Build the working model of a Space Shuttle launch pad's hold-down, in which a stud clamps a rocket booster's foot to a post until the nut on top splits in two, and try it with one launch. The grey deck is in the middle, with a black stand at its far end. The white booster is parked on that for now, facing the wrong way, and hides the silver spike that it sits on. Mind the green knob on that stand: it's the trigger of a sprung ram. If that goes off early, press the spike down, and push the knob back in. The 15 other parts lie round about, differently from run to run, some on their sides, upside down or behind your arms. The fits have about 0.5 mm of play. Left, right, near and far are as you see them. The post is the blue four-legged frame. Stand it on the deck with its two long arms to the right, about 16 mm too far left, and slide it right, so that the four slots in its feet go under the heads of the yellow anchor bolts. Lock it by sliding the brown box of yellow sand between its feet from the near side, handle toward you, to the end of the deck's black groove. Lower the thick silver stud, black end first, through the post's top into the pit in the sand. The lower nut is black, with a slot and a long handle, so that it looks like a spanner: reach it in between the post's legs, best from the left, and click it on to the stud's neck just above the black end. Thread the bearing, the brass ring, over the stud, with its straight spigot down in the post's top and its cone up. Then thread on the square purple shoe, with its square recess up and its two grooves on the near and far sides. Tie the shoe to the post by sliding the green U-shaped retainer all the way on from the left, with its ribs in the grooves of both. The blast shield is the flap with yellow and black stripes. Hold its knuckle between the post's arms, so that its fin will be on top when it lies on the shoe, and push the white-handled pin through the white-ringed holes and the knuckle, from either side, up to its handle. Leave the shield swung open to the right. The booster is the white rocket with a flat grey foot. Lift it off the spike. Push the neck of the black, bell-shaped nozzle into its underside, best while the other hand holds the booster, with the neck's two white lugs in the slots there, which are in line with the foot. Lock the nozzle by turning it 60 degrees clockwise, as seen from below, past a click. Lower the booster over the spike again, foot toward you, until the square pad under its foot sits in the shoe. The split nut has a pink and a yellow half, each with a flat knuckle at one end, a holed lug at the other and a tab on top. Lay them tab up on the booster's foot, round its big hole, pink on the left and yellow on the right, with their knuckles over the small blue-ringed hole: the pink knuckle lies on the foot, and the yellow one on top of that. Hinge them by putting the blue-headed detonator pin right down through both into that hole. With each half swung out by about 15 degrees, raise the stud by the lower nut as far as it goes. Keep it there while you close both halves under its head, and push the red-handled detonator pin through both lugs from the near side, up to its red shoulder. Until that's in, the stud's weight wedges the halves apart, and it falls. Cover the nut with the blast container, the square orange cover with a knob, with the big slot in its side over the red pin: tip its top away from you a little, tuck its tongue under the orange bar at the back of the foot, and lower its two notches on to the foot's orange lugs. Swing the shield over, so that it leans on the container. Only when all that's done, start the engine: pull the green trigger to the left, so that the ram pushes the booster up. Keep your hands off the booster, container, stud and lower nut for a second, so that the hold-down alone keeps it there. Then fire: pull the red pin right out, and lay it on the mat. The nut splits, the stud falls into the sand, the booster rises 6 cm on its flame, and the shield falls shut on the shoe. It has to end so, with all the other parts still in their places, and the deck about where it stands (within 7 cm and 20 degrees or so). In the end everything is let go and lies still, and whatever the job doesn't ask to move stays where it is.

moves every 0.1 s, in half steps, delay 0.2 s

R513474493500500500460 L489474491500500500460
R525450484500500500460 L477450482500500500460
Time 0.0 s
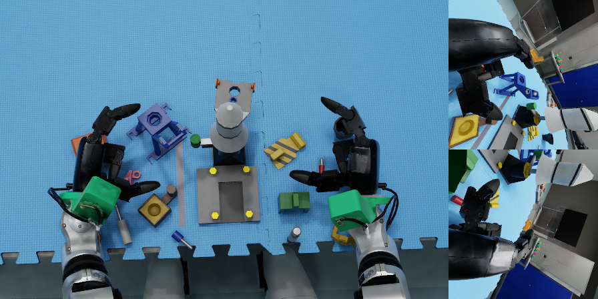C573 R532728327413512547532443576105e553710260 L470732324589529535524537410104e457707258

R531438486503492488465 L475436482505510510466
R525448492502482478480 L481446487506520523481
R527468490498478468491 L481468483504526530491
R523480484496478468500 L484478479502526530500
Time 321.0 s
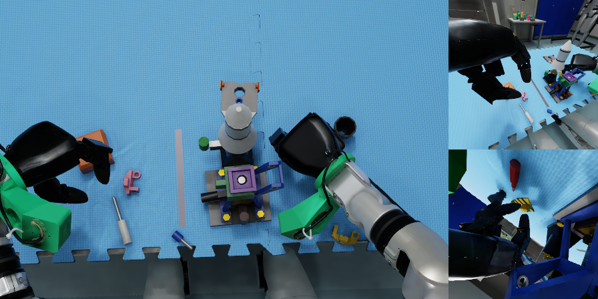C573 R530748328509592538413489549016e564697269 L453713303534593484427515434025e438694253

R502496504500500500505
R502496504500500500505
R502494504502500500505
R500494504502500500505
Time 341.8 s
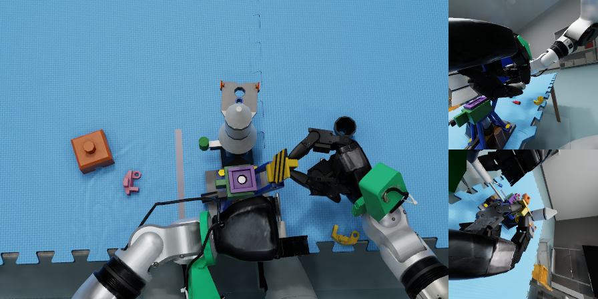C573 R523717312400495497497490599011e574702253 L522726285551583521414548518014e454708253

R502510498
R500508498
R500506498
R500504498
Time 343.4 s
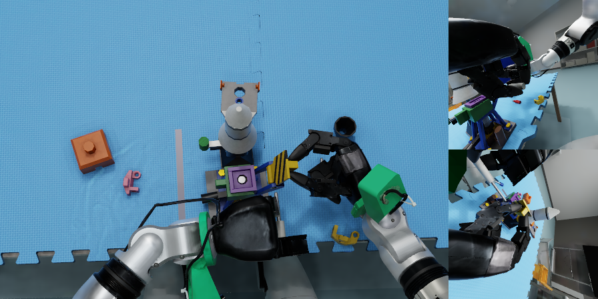C573 R523719312400496497497490599011e573703253 L522727286551583522414548517014e454708253

hold
hold
hold
L500500504
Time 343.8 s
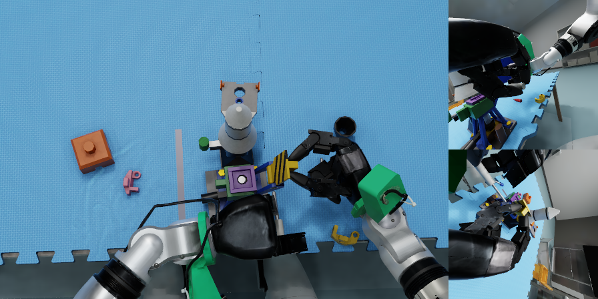C573 R523719312400496497497490599011e573703253 L521728287551583522414548515014e454709252

L500498506
L499498508
L499498508500502500491
L500498506
L500496506
L499496508498500498491
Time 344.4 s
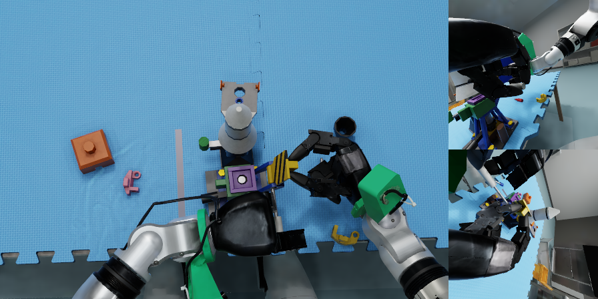C573 R523719312400496497498490599011e573703253 L521728288550584522414548515014e454708253

L499496510
L499496508
L499496508
L499496508
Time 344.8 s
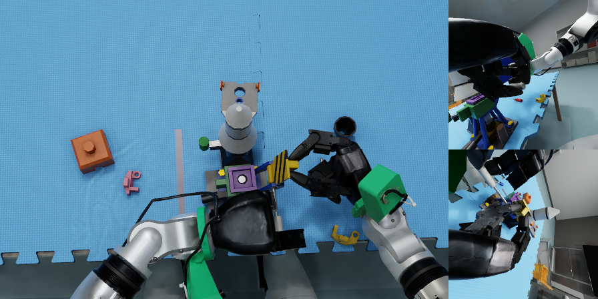C573 R523719312400496497498490599011e573703253 L521728288551584521414549516014e454708254

L499496508
L499496508
L499496508
L500496506
L500496506
L500496506
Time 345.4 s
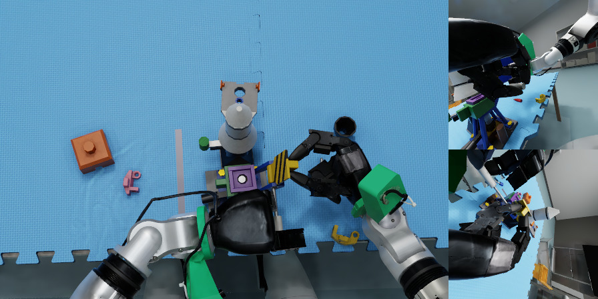C573 R523719312400496497498490599011e573703253 L521728288551583520414549516014e454708254

L502496506
L502496506
L500496506
L500498506
L500496506
L500496506
L500496506
L500494504500500494491
L500490504501502490491
L504492504501502492491
L506496504
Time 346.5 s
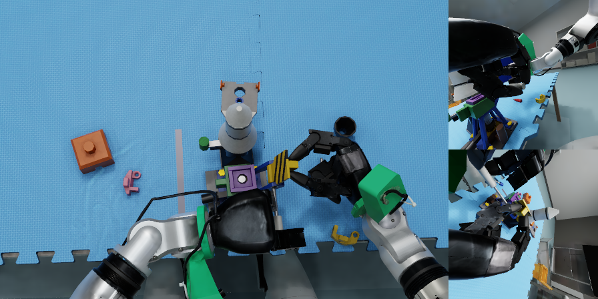C573 R523719312400496497498490599011e573703253 L521728288552583520415550516014e454708254

L502502496
L499502492
L497500492
L497500490
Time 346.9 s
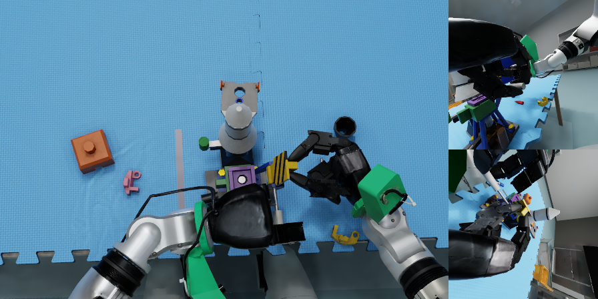C573 R523719312400496496497490599011e573703253 L521727290554582521416552515014e454707255

L499500492
L500500494
L500502496
L502502496
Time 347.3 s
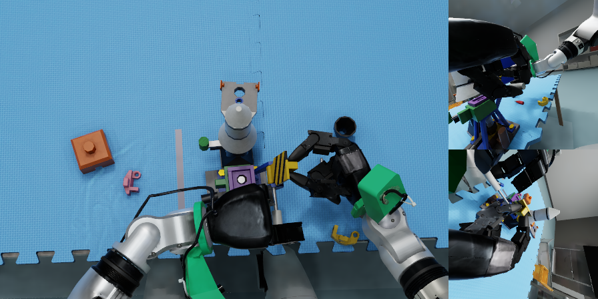C573 R523719312400496497497490599011e573703253 L521727290554582521416552515014e454707255

L502502496
L500504494
L500504494
L501502492
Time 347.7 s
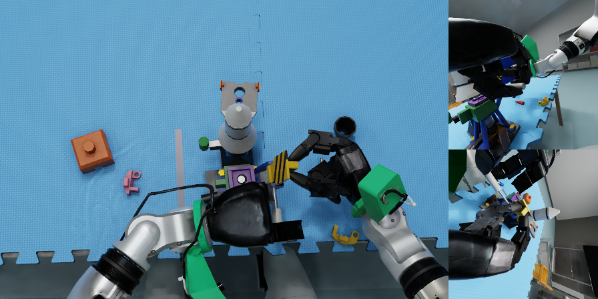C573 R523719312400496497497490599011e573703253 L521727290554581521416552515014e454707255

L501504492
L501504492
L501504492
L501504492
L501504492
L501504492
L501502492
L500502494
L500502494
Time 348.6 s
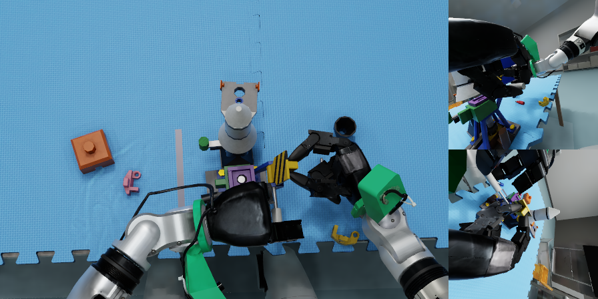C573 R523719312400496497497490599011e573703253 L521727290554581521416552515014e454707255

L500502496
L500502496
L500502496
L500502496
L500502496
L500502496
L500502496
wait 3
L500502502502500502491
L499502508502500506491
L499502514503500510491
L499502518503500512491
L499502518503500510491
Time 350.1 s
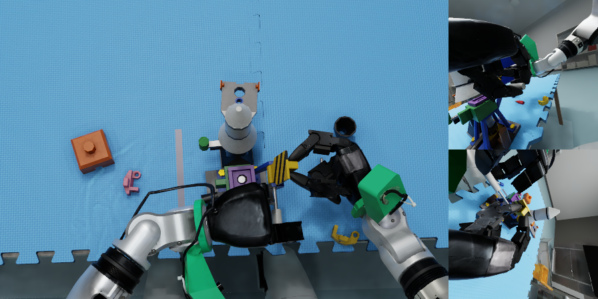C573 R523719312400496497498490599011e573703253 L521727290553582521415550517014e454707256

L499502518501500510491
L499500512502500506491
L499500508
hold
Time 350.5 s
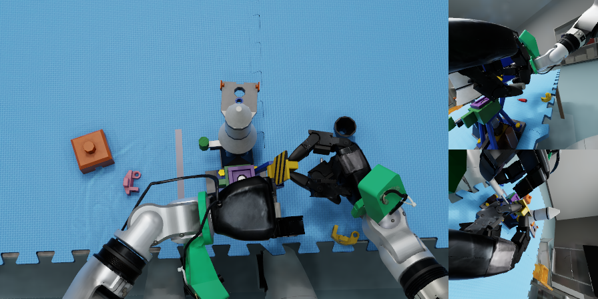C573 R523719312400496497498490599011e573703253 L520728293548585522412544519014e455705258

hold
hold
hold
hold
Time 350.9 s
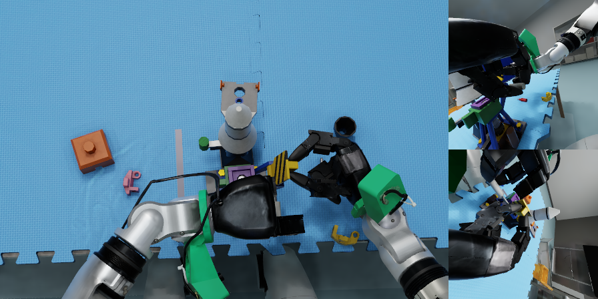C573 R523719312400496497498490599011e573703253 L520728293547585522412544519014e455705259

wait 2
L499498508498498502491
L499498512
L499498512496498502491
L501498512494498500491
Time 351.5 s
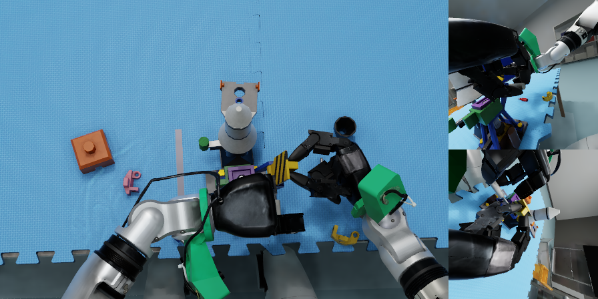C573 R523719312400496497497490599011e573703253 L520728294546586522411543518014e456705260

L501498512494498500491
L499498510
L500500504
hold
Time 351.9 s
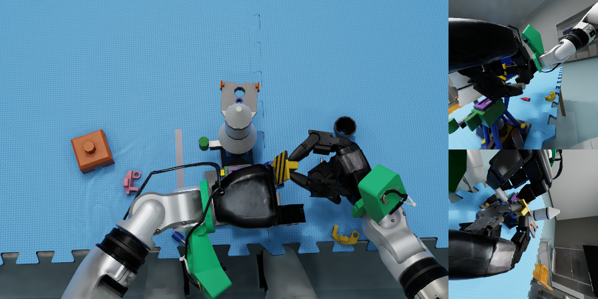C573 R523719312400496497498490599011e573703253 L520728297545587521411542516014e457704261

hold
hold
hold
L500500504498498502491
